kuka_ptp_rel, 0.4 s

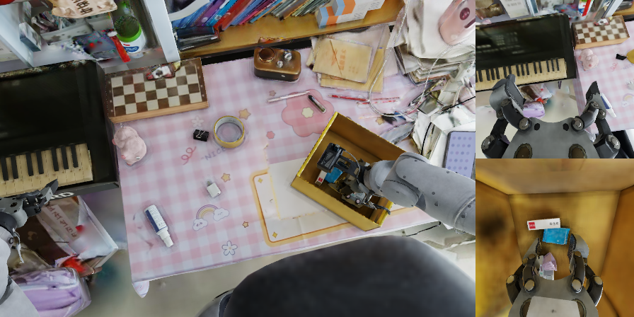R joints -41 -23 13 -100 -31 -5 35, 379 -264 22, 31 32 -90, 71 -70 0, 57. L joints 85 -67 -122 -108 52 -28 -64, 458 458 239, 80 -10 -59, -14 -99 -2, 121. Camera 191 51 1032, 28 -6 -96, -20 -98 0

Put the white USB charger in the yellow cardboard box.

R: PTP_REL {A1 1.70, A2 3.04, A3 1.40, A4 -4.76, A5 2.25, A6 0.28, A7 3.27}
R: GRIP(57.2)
